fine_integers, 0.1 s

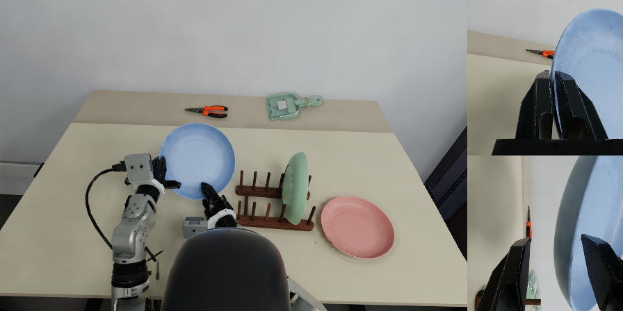R 401 84 118, 83 56 -6, 6 1 100, 40. L 428 189 192, 100 -3 -5, -2 -98 22, 5. Camera -66 2 731, 70 2 -72, 6 -100 3
40060,8445,11755,9215,16781,16042,3983,42825,18933,19223,21524,2099,20336,459

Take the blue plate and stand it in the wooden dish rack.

40077,8469,11776,9227,16785,16051,3479,42818,18933,19237,21517,2108,20333,0
